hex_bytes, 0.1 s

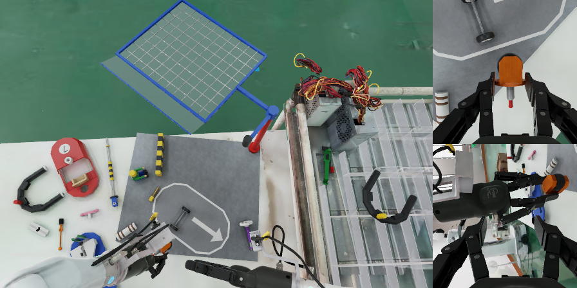R -31 715 -57, -95 26 20, 25 97 -5, 60. L -130 830 -25, 26 96 12, 61 -7 -79, 38. Camera 918, 4 94 34, 100 -4 0

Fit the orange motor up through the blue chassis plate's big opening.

7CA80F82B7FD7E37E765A7F37FD7E07EC81B7ECFFF
